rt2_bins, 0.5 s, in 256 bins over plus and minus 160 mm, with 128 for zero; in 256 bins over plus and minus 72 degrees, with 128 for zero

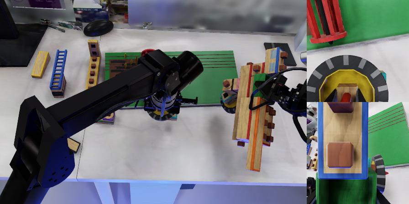R 397 -255 214, 70 53 -48, 18 -77 -61, 52. L 405 -18 88, 35 -1 -94, -1 -100 0, 20. Camera -10 8 700, 57 0 -82, 7 -100 5

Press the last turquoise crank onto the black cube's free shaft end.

0 110 202 121 151 115 142 223 112 167 208 133 121 73 255
